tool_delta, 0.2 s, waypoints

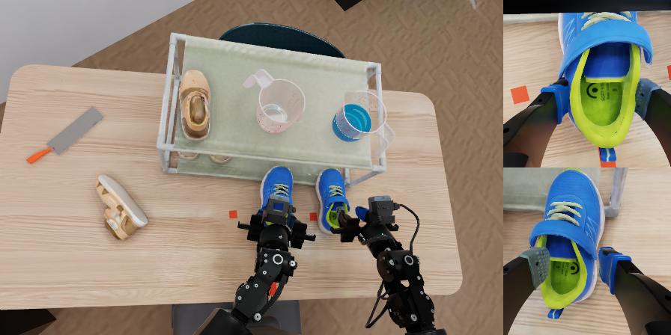R 367 778 124, -14 73 66, 99 14 7, 45. L 190 792 113, 17 78 60, 98 -9 -16, 52. Camera 864, 16 95 27, 99 -17 0

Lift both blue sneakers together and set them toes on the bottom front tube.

R490540527509495500455 L504545534498501501459
